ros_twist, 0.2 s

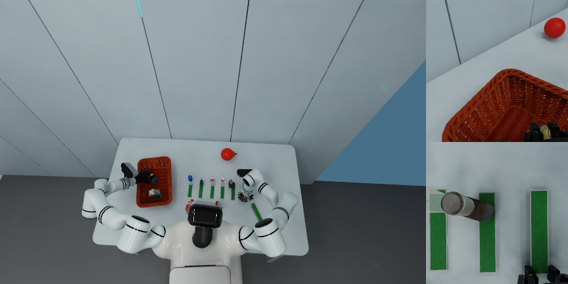R 306 -225 21, 1 0 -100, -5 -100 0, 22. L 411 329 108, 53 -52 -66, -70 -72 0, 18. Camera -183 -34 1470, 52 0 -85, 2 -100 1

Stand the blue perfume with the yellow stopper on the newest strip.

right_twist: {linear: {x: -0.002, y: 0.005, z: -0.023}, angular: {x: 0.00, y: 0.01, z: 0.00}}
right_gripper: {position: 0.018}
left_twist: {linear: {x: 0.000, y: 0.000, z: 0.000}, angular: {x: 0.00, y: 0.00, z: 0.00}}
left_gripper: {position: 0.000}
